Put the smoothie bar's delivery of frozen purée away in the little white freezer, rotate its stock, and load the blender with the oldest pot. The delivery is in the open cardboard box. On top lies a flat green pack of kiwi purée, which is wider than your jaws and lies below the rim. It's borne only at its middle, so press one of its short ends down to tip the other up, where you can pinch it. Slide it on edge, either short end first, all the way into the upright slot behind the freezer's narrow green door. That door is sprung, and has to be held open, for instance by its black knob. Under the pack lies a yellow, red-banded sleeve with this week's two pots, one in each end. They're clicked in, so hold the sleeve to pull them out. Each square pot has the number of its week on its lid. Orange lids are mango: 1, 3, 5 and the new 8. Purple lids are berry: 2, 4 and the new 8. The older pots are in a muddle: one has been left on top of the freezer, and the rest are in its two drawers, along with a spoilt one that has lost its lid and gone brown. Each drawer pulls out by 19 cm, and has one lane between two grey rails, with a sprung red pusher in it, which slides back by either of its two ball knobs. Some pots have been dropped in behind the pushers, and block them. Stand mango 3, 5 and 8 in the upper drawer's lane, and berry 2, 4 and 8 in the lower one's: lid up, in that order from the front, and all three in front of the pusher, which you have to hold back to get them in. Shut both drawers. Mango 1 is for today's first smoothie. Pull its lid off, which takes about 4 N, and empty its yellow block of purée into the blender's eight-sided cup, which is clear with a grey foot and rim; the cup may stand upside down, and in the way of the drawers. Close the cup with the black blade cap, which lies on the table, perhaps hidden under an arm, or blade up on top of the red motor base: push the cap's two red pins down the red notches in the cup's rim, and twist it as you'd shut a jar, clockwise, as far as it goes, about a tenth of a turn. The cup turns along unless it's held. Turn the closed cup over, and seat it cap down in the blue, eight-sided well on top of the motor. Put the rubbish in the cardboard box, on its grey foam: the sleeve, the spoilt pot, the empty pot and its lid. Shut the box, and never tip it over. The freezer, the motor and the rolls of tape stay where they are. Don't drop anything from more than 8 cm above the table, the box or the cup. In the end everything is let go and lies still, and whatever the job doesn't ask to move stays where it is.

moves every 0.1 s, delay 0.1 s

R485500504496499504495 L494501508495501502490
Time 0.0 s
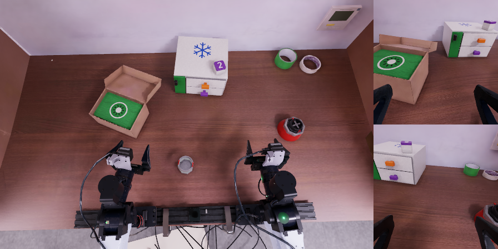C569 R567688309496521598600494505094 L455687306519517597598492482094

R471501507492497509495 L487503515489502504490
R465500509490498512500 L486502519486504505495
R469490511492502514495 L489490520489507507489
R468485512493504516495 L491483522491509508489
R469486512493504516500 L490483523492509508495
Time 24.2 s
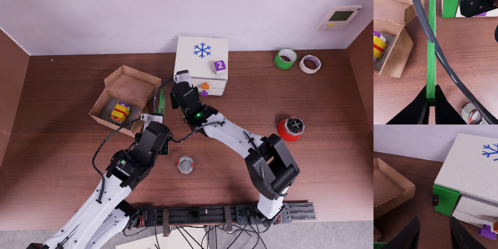C569 R493687364476550583596503527036 L475682314506575566600499492006

R496516504499510497500 L500498501
R499515503499508497500
R500514502499506497500
R499514501499504497500
R498515500499504496500
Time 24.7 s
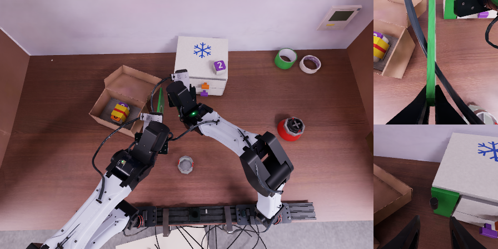C569 R492688366481551584598503520036 L474681314505575566600499493006

R498515500499503496500
R499513499499502497500
R500508500
R501502500
hold
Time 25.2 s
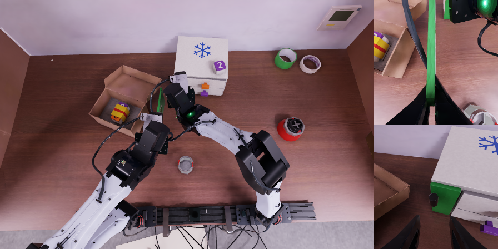C569 R492691366485552584598501517036 L474681314505575567600499493006

hold
hold
hold
R499505507500500500500
R498509514500501500500
R499507514
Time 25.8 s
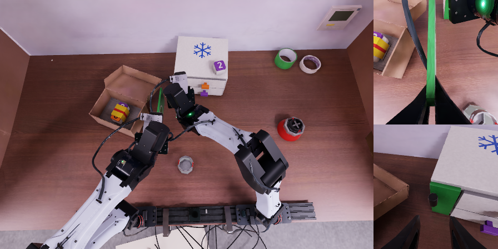C569 R492693367485552584599500517036 L474681314505575567600499493006

R500505515
R500501516
R500501517
R503501514
R504501513
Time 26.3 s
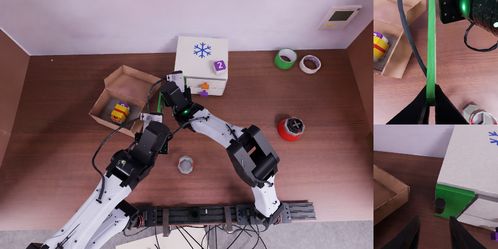C569 R489696370486553584599500517036 L474681314505575566600499493006

R503500513
R501500513
R502501513500500501500
R502502514
R503500512
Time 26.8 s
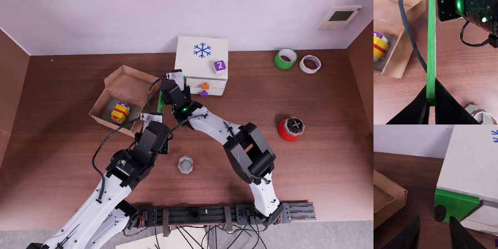C569 R489698373487552584599500516036 L474681314505575566600499493006

R503500508
R503500505
R503499505
R503499505
R503499504
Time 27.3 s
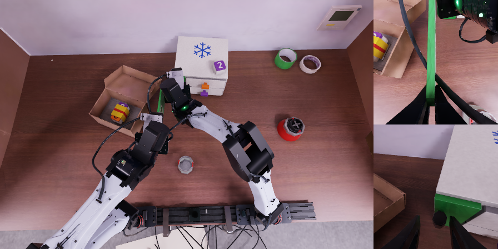C569 R489698375486552584599501516036 L474681314505575566600499493006

R502500503
hold
hold
hold
hold
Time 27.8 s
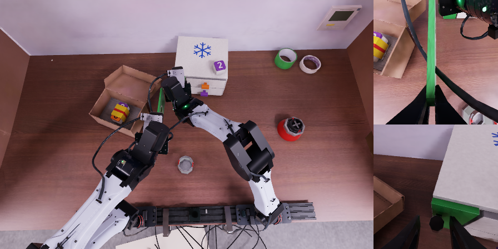C569 R489698376486552584599501516036 L474681314505575566600499493006

R501500500500501499464
R501500500500501499464
R500500500501500500487
R500500500501500500486
R500500499500500500486
R503500495501493500490
R505500490501485500490
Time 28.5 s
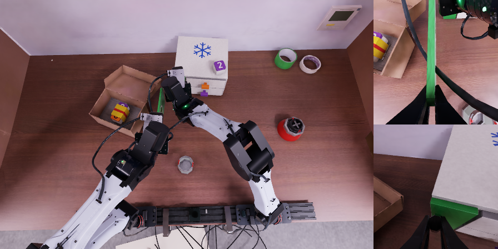C569 R489698376486552584599500516015 L474681314505575566600499493006

R509501487500480499490 L507513505
R511501484498478498490 L514525510
R512501484498481498490 L516535509
R515501485498481498490 L513551505494499504495
R517501485498480498490 L514553506494499504495
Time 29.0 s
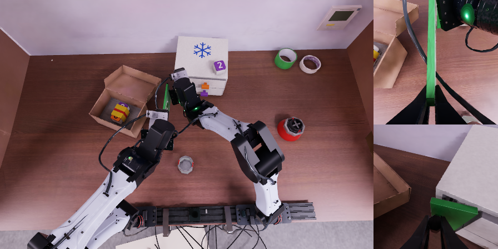C569 R490698374467550580592500538015 L480684319509571570600496491006

R517501486498483498490 L511547504495499503495
R520501488499482498490 L508545506494498504495
R523501490499482498490 L505540508495498503495
R521501491499485498490 L502534506496497503495
R523501494499486498490 L499528507496498503495
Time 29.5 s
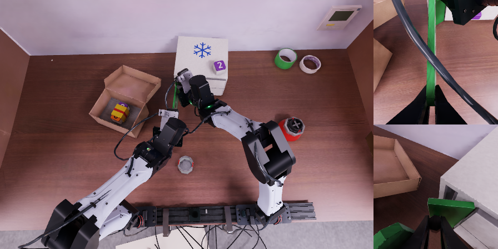C569 R493698371447550568579500561015 L487695325509572569599497490006

R524501496499487498490 L498524508496498503495
R525501496499488498490 L499522510496499503495
R523500498500493498490 L499515507496499502495
R522500500500495498490 L498508509
R520501501499496498490 L499504511
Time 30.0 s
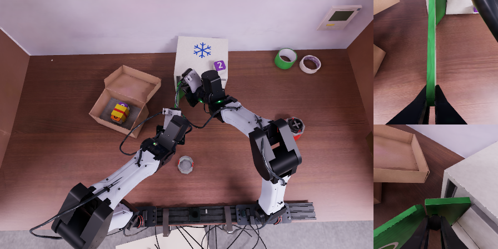C569 R496698369435550557565500576015 L488701328507574567600499491006

R520501502499496498490 L499505512
R518500503500496498490 L500504513
R516500504500496498490 L500504511
R514500504500496498490 L500506511
R511500504500496498490 L499506509
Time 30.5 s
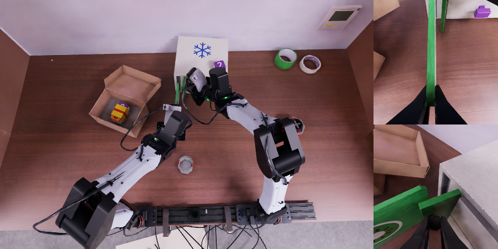C569 R500698369430551551559500581015 L488701332507574567600499492006

R508500503 L499506506
R506500502 L498506503
R506500502 L498506503
R506500503 L498506502
R506500502 L498506502
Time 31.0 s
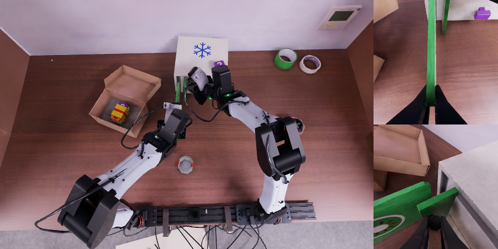C569 R501698370429551548556500583015 L488701333507574567600499492006

R504500502 L498505502
R502500501 L499503501
hold
hold
hold
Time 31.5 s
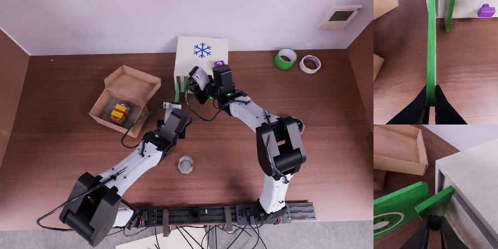C569 R502698370429552548556500583015 L488703333506575566600499492006

L501499503501501500495
L501499506
L500500506
L500501507501500500495
L501501507
L501501506
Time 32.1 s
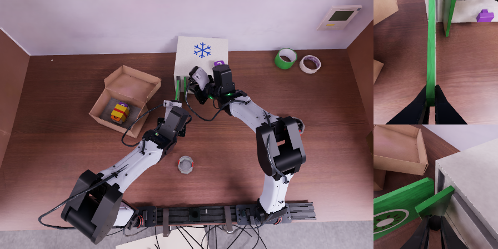C569 R502698370429552548556500583015 L488702336507574567600499492006

L500501506
L500500507
L500500507
L501500507
L501500507
